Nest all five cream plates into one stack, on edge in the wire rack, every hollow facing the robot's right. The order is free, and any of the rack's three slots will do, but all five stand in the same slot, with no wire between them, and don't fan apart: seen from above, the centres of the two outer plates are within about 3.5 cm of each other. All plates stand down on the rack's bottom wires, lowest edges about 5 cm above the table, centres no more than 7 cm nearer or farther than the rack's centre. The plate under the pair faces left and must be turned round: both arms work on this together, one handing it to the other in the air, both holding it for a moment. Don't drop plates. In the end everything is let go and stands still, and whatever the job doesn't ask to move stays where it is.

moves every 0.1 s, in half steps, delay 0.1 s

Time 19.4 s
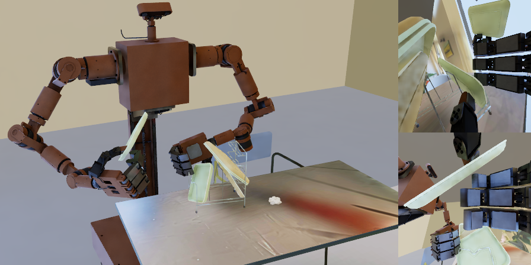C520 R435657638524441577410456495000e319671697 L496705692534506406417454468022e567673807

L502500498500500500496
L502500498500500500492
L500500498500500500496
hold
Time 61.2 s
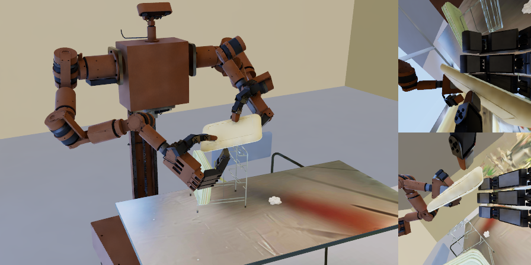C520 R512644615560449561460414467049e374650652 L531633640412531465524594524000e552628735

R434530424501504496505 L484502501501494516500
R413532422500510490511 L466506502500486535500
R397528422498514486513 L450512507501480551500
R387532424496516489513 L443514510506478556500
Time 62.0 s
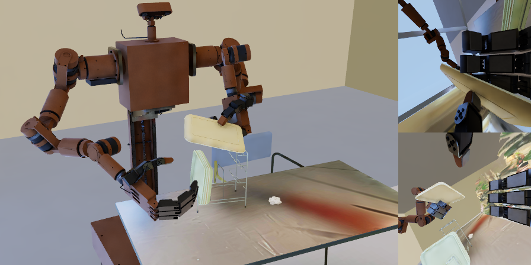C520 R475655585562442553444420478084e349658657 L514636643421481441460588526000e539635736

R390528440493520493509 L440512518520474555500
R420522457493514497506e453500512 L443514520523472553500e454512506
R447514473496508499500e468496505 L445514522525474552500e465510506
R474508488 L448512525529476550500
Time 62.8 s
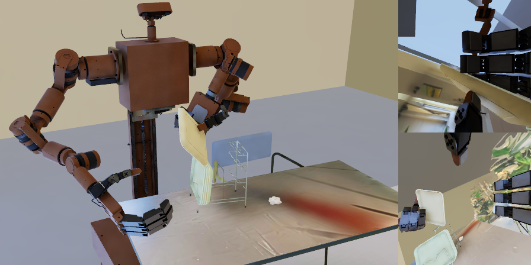C520 R454659573565441548438423488098e337659661 L493640652477473407405526516000e524639738

R498502498 L471526533544470533500
L478532538545470527500
L482536540546470522500
L487538541550468518500
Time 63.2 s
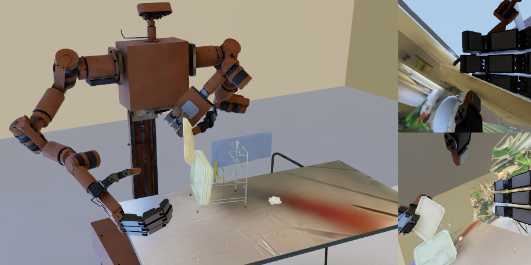C520 R454659573565441548438422489098e337659661 L489647660503504400400503497000e524639739

L489536541549470516500
L491536540549470512500
L493538540548470510500
L513542526527482503500
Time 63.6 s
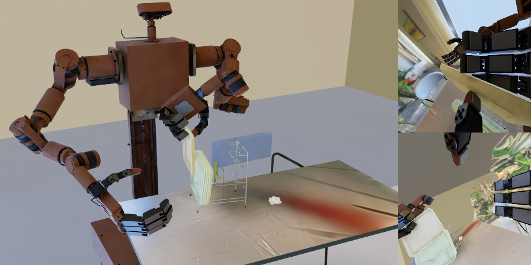C520 R454659573565441548438422489098e337660661 L487655669524542413404500474000e524640739

L532548511506496497500
L531532503501500492500e550516506
L523510502502498489500e552500497
L510498496
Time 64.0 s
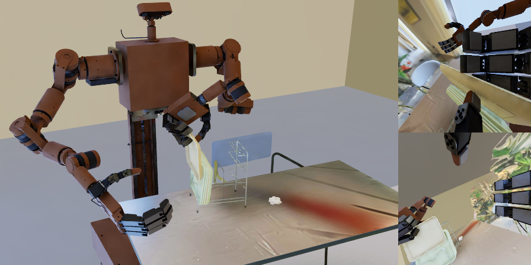C520 R454659573565441548438422489098e337660661 L492663673529550418405506469000e529643740

L501498496
L499500496
L497500496
L497500494
L497500494
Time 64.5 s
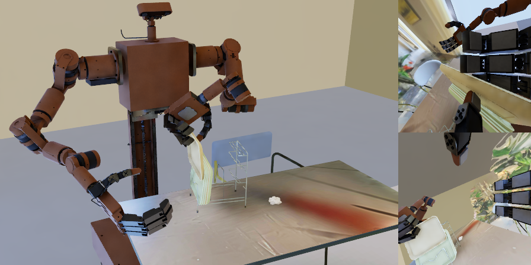C520 R454659573565441548438422489098e337660661 L493663673530549418405507469000e532642740

hold
hold
hold
hold
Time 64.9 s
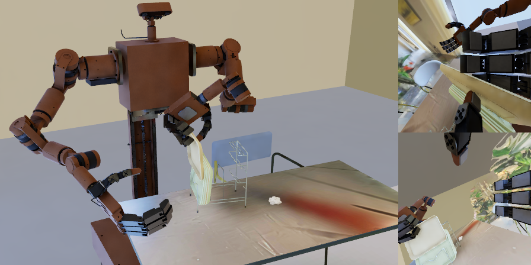C520 R454659573565441548438422489098e337660661 L493662673530548418405507469000e532642740

L500504500500502498500
L500510500501504496500
L498522498504506489500e525488494
L493530497504506485500e529484491
L487538494503504481500
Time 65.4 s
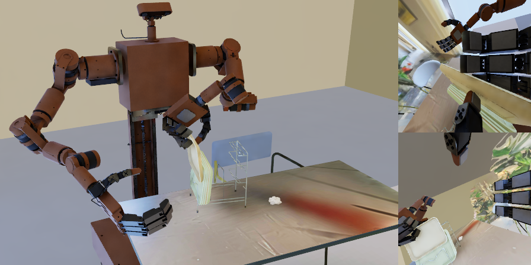C520 R454659573565441548438422489098e337660661 L492666672530548418405512472000e533641739

L481546493504500479500
L477546494505500481500
L475544494503500483500e496482490
L481540497502500487500e505486493
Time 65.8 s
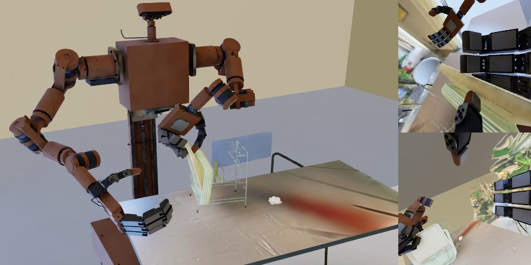C520 R454659573565441548438422489098e337660661 L488675671536546419407526474000e532638738

L487534496501500492500
L493528497501500494500
L498522498
L500514500
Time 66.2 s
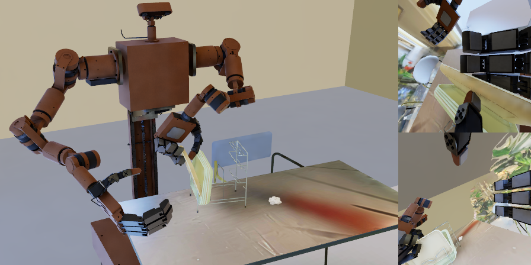C520 R454659573565441548438422489098e337660661 L486682671539545419409532474000e533637737

L500508500502500498500e517490495
L500506500e517488495
hold
hold
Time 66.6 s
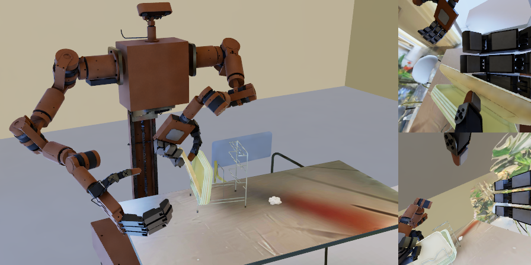C520 R454659573565441548438422489098e337660661 L485684671539545420409533474000e534636737

hold
hold
L500500500500500500514
L500500500500500500508
hold
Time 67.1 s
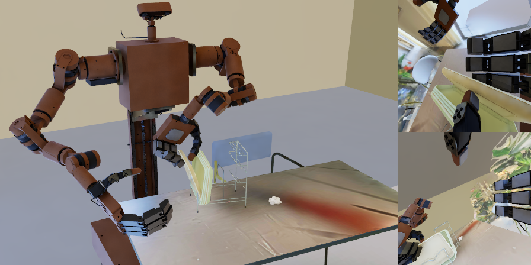C520 R454659573565441548438422489098e337660661 L485684671539545420409533474010e534636737

hold
hold
hold
hold
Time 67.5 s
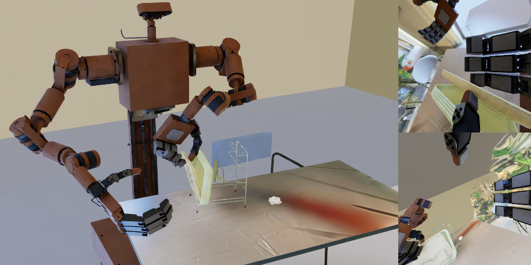C520 R454659573565441548438422489098e337660661 L485684671539545420409533474007e534636737

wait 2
L500498500498500500509
L500498500500500500509
L498500500500500500508
L496500503500500500508
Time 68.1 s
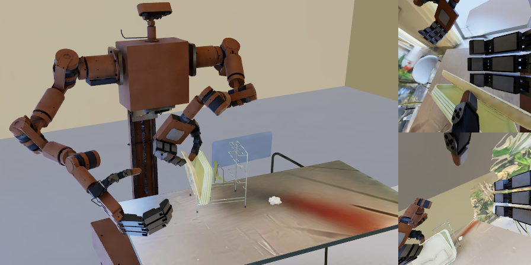C520 R454659573565441548438422489098e337660661 L486684671539545420409533474018e534636737

L494498503500500500515e511492496
L492496501500500500516e511490496
L490496502500500500520
L490496502500500500515
